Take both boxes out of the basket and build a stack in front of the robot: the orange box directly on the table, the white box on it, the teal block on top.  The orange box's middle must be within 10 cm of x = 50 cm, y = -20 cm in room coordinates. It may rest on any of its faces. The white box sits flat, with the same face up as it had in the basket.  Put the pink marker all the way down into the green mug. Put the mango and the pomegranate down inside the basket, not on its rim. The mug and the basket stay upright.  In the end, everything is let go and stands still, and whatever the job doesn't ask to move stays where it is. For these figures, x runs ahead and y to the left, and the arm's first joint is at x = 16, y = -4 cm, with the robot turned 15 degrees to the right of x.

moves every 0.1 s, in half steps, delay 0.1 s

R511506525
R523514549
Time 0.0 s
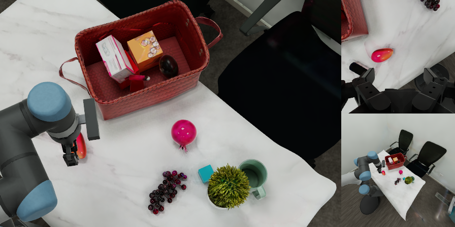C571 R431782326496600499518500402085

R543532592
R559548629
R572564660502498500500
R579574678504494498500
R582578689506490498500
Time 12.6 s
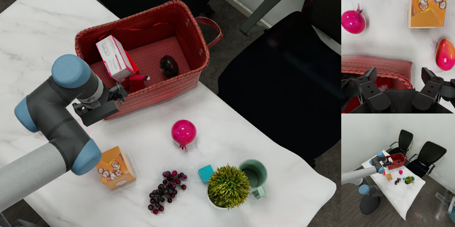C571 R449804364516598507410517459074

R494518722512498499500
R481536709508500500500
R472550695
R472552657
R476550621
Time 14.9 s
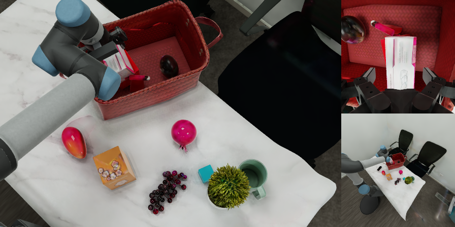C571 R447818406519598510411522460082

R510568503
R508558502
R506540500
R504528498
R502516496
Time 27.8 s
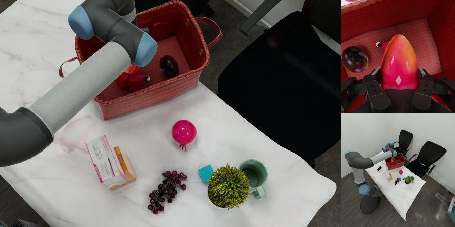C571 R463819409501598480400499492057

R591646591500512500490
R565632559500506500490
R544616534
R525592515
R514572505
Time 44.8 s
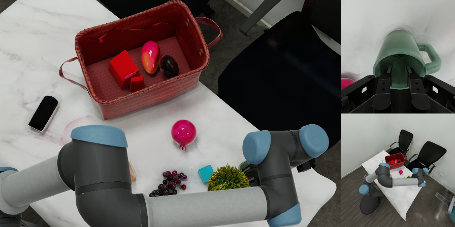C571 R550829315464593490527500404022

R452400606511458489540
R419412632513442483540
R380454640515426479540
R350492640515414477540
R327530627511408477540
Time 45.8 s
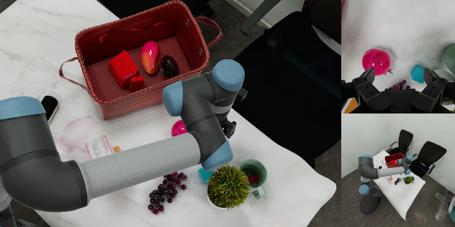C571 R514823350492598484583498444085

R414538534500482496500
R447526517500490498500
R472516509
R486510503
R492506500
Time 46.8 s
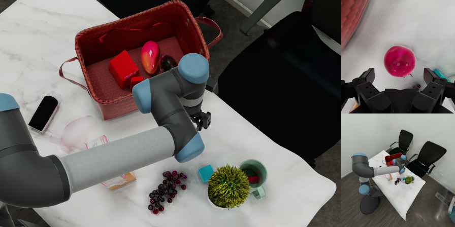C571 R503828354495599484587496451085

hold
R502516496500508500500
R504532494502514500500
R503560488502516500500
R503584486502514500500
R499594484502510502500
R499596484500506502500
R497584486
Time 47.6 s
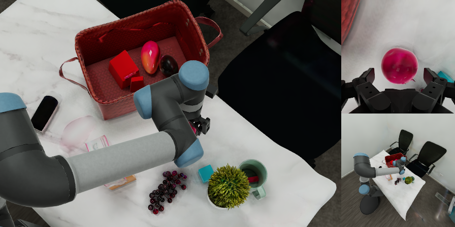C571 R503837353495599485584497445085

R497570488
R499550490
R498534492
R500522494
R500514494
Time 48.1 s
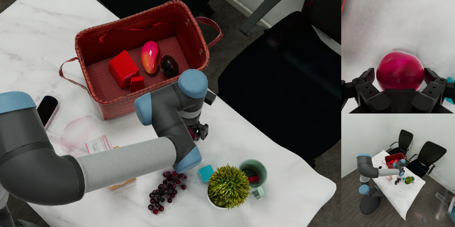C571 R502845351494599485583497445085

R500510496
R502508496
R502506496500502500460
R502504498500500500460
R500502498500500500460
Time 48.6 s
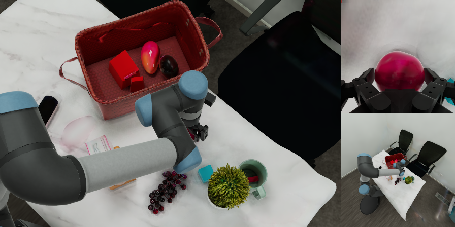C571 R503846351494599485583497445084

hold
R500500500500500500460
R500500500500500500460
R500500500500500500460
hold
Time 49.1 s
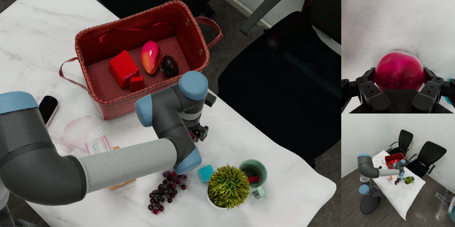C571 R503846351494599485583497445077

R500470504
R499442510
R483394519
R468350528
R444320539498504498490
R423304546496506498490
R403302555494510498490
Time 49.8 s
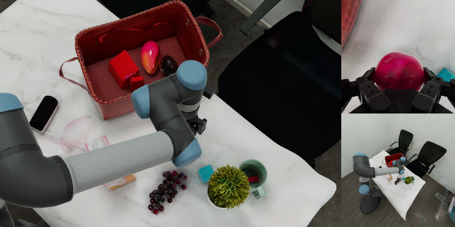C571 R499829354493599484583497444077

R389306560492514498490
R372322575490516495490
R361336589490518495490
R346372604488518495490
R336402618488520495490
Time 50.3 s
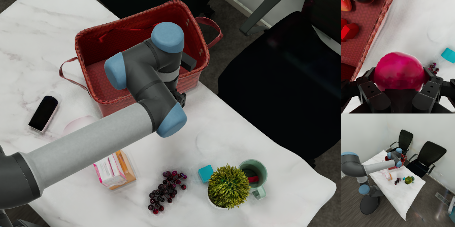C571 R481803365493598480578493437077

R329456623488520495490
R327500623488518495490
R340558614490516495490
R354604602490514495490
R382646578492512496490
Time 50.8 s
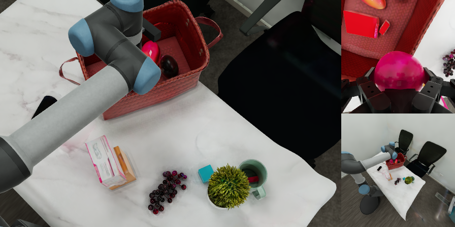C571 R457803382492596474571487431077

R405676557494510496490
R428684528496506498490
R448682505
R462656490
R475630483
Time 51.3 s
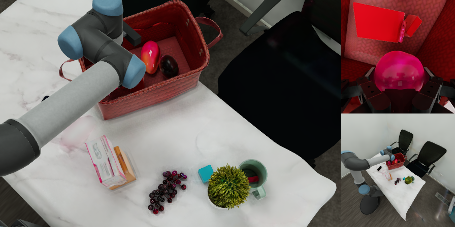C571 R446829388493596472568484428077

R481598483
R487574483
R491552487
R492538492
R494524494
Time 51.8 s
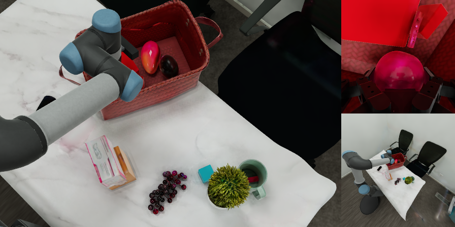C571 R444842385493596472568484428077

R496514498
R498506498
hold
hold
hold
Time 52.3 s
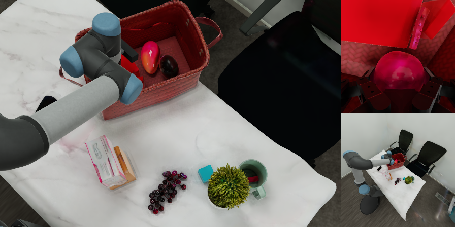C571 R443844385493596472568484428077

hold
R498498502500500500514
R498496502500500500508
R498496502500500500508
R500496502500500500508
R502470508502500500505
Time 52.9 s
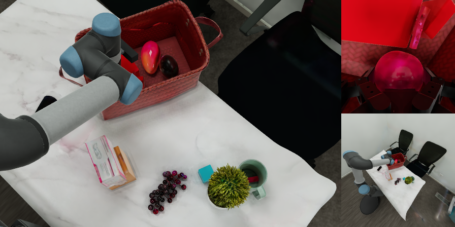C571 R443844385492596472568484428085

R505444516
R515398525502492500500
R524358531502484502500
R545330524504472504500
R561312517504462506500
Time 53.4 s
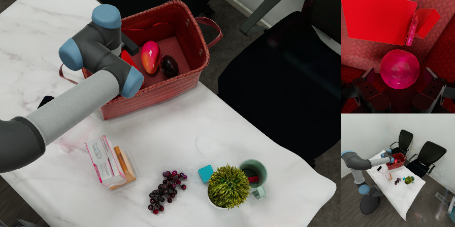C571 R445832388493596472571485431085

R589316489506450508500
R610326464506442508500
R630358427505432510481
R642388397505426510481
R649430374505420512481
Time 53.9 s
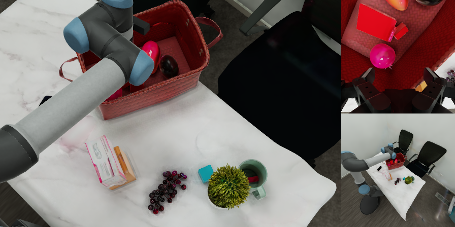C571 R460807383496596473588491454084

R652466358503418512490
R650504352503416512500
R650530350501416512500
R646556351501418510500
R642574353499420510500
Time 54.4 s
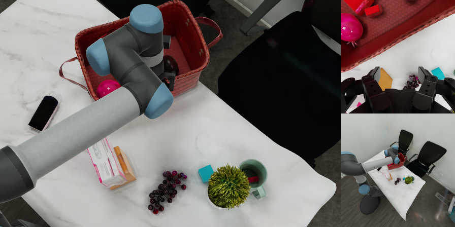C571 R483805363501597474600498495066

R638588353499428510500
R634596353500434508500
R632604353498444508500
R630608355498454506500
R621606362498468504500
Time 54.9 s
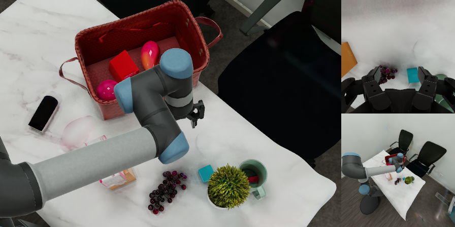C571 R503818341506597476595502530066

R615604370498478504500
R592588393500488502500
R573576414500494502500
R547554442
R528536465
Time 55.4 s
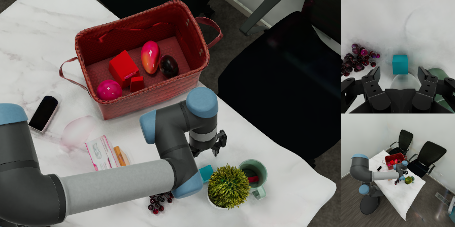C571 R518831325507597476592503539066

R513522481
R507514488
R502508494
R500504498
hold
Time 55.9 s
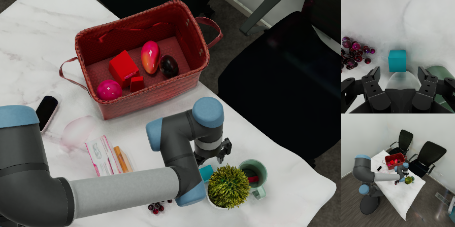C571 R520834322506597476592504539066

R496498502
R496496504
R498496504
R498496504
R498496502
R500496502
R500496502
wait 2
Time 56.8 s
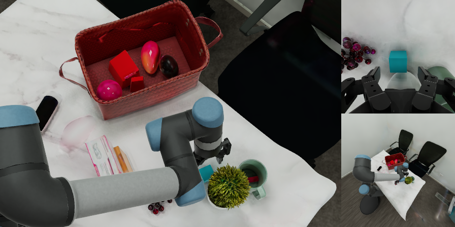C571 R520834323506597476592504539066

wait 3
R500522494500498502500
R501546488502496504500
R503564484502496504500
R503580480
R503576480
R503568482
R501550486
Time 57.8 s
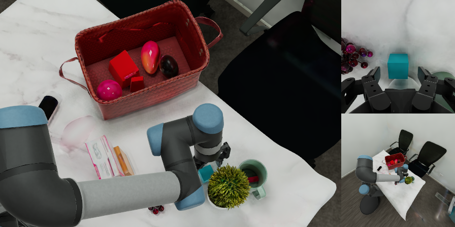C571 R520843321506597477591504540066

R501534490
R500522492
R500516494
R500512494500500502460
R500508496500500502460
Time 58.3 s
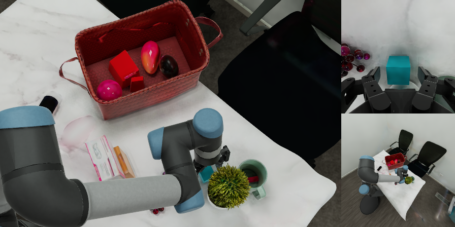C571 R520846320505597477591505541066

R500506496500500502460
R500502498
R500500500500500500460
R498498500500500500463
R498498500500500500463
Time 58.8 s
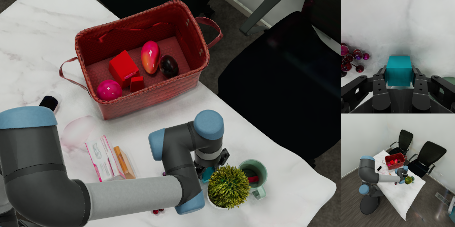C571 R520847319505597477591505541038

R498498500500500500463
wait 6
R496468506
R491438512
R465390514
R443348517500500498490
R409326515500500494490
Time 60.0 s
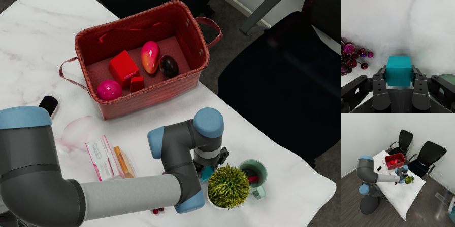C571 R518840320504597477591506541038

R381318512501500490490
R355322508499500486490
R337330505499498484490
R328336505499498482490
R324340505499498480490
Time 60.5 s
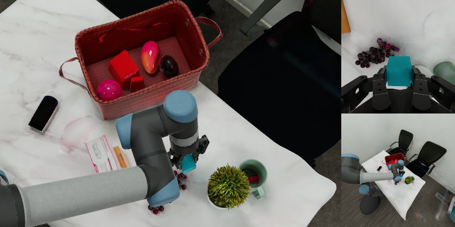C571 R499814321509597476591501541038

R318346504501498482490
R311352506501498482490
R302374504501500486490
R292394503501500488490
R296444501500500492490
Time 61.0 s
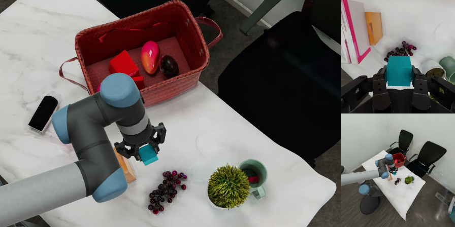C571 R471793322518596477591494541038

R304486500
R348526498
R390554496
R432558496
R462556498
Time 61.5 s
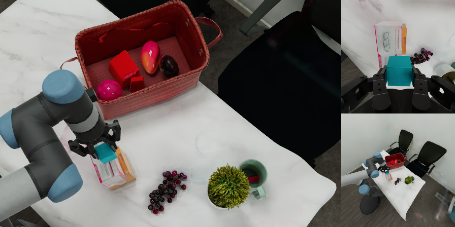C571 R449793322519595476591492541038

R480544499
R488534499
R494522502
R496512502
R498506502
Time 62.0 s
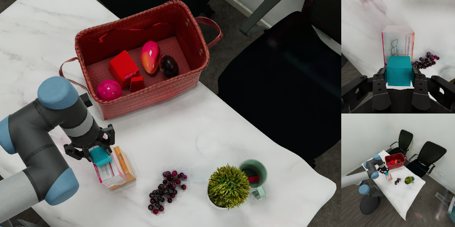C571 R446800322519595477591492541038

hold
hold
hold
hold
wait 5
R500498500500500500525
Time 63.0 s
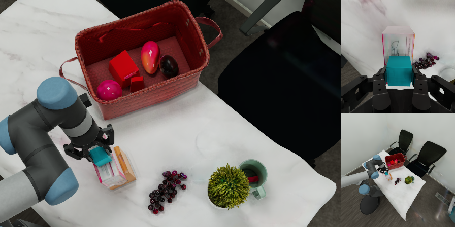C571 R445801322520595477591491541038

R500498500500500500525
R500498500500500500525
R500498500500500500525
R496480504500500500518
R494460508
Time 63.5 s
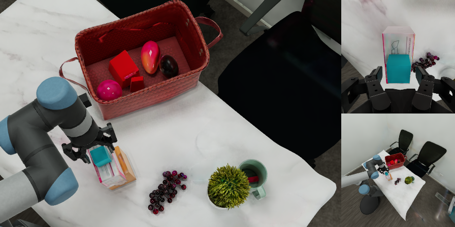C571 R445801322520595477591491541062

R489420513
R485386517
R487368517
R487360515
R491392510
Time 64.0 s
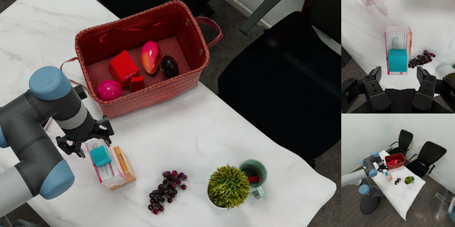C571 R443787324520595477591491541062

R494426506
R496458504
R498480502
R500490502
R500496502
